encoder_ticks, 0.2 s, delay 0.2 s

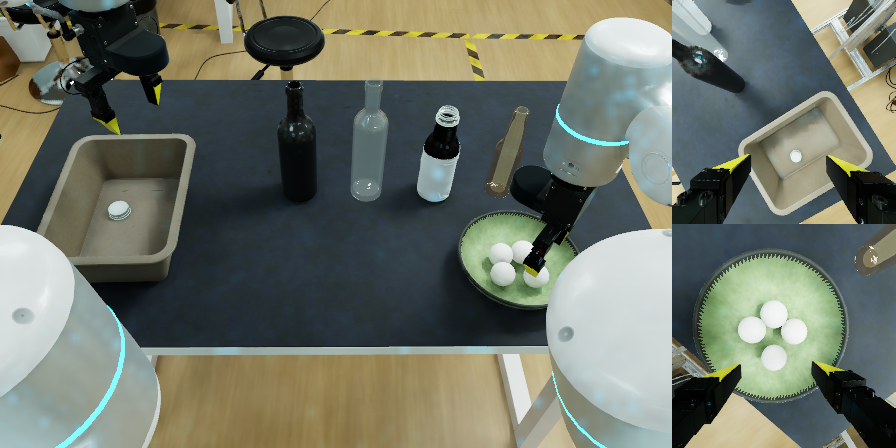R joints -112 84 -27 117 -81 33 64, 593 -334 76, 0 1 -100, 76 -65 -1, 81. L joints 84 76 -17 102 95 -21 7, 735 312 252, 0 0 -100, -86 51 0, 81. Camera 44 17 789, 66 -2 -75, -1 -100 1
776,3007,1736,3374,1129,2419,2781,81,2999,2911,1849,3213,3133,1804,2126,81

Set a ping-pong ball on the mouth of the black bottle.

782,2999,1726,3370,1121,2422,2787,53,2999,2911,1849,3213,3133,1804,2126,82
